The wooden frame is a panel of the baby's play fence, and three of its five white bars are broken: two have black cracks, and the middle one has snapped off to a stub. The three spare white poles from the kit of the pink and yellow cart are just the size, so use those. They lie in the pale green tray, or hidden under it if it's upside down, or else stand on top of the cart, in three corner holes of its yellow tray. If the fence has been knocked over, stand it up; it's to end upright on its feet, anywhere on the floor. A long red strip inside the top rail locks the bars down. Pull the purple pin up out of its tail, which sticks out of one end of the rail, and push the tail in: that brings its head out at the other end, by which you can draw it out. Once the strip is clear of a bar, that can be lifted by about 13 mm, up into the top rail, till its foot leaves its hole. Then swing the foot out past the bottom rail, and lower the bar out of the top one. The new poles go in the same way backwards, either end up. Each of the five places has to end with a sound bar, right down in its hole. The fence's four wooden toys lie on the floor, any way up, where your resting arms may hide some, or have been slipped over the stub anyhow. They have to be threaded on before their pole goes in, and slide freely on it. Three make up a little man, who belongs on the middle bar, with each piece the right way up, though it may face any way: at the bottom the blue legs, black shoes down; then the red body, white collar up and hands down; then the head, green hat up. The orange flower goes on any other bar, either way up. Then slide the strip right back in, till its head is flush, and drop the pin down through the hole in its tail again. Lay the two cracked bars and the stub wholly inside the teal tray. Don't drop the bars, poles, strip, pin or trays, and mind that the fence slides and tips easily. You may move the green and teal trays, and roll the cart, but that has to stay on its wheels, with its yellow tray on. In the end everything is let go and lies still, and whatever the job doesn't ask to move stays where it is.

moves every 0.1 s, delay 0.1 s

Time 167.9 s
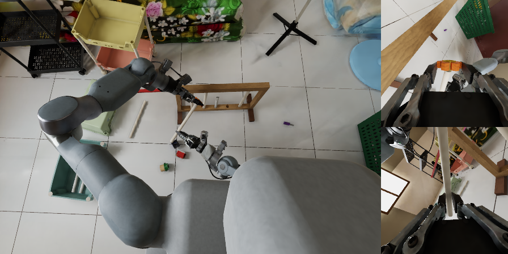C575 R483749317418505557537581546015e609702227 L512725342578561484537435433054e412638291

L496499498501500500490
L496500497502499498490
R501502501 L496502497502499497490e496493497
R501502501 L497503496502499496490e497493498
R501501501 L496504496502499497490
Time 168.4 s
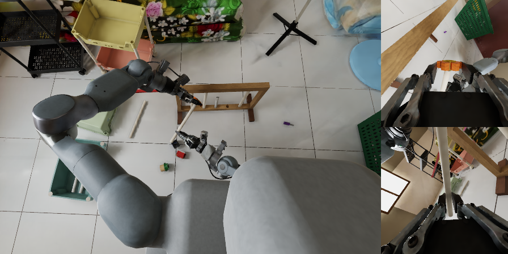C575 R483748317418505556536581546015e609702227 L511724342580559486535436431054e410634290

L496504496502499497490
L496504496503498496490
R501501501 L497504495503498495490
R501501501 L497505495504497493490
R502500502 L496506494506497491490
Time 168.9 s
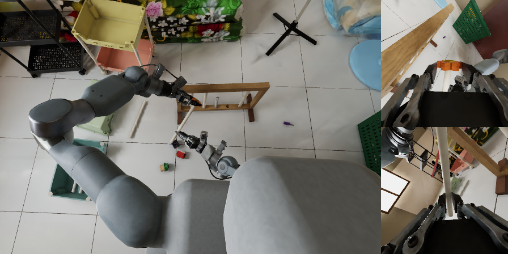C575 R483749317418505556536581546015e609702227 L511724341585552493532438428054e408635287

L496506494505497492490
L497505495503497494490
L499502497502499497490
L499502497
hold
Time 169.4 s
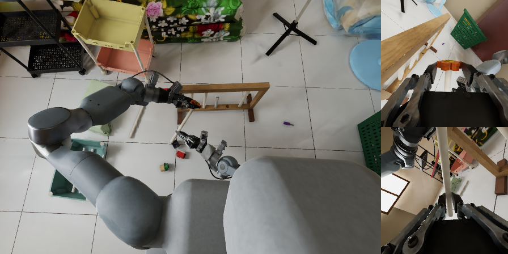C575 R483749317418505557537581545015e609702227 L510726340590543500528441425054e405638283

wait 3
L498502498500498497490
L497503497501495495490
L492510491501496496490
L489515487
L487518485
